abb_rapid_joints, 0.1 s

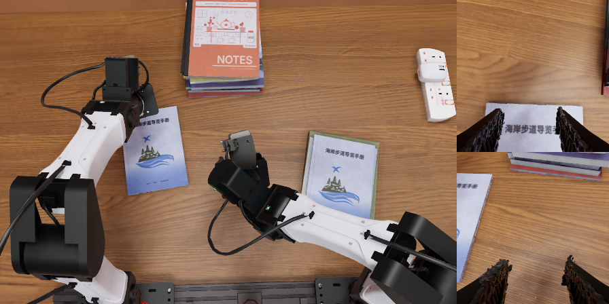R joints 55 93 44 -4 27 32, 289 16 90, 71 20 -67, 25 -97 -3, 43. L joints -5 102 64 -18 -6 -14, 442 234 92, 56 6 -82, 18 -98 5, 43. Camera 32 35 897, 32 -1 -95, -3 -100 0
T_ROB_R: MoveAbsJ [54.8,92.6,44.0,-3.9,27.4,32.1], vmax, fine, tool0;
T_ROB_R: g_MoveTo 43.4;
T_ROB_L: MoveAbsJ [-5.2,101.9,63.8,-17.7,-6.2,-14.0], vmax, fine, tool0;
T_ROB_L: g_MoveTo 43.1;

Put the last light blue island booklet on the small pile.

T_ROB_R: MoveAbsJ [53.7,99.7,51.0,1.9,20.0,35.9], vmax, fine, tool0;
T_ROB_R: g_MoveTo 42.9;
T_ROB_L: MoveAbsJ [3.0,89.1,44.2,-4.4,7.6,-10.6], vmax, fine, tool0;
T_ROB_L: g_MoveTo 42.9;
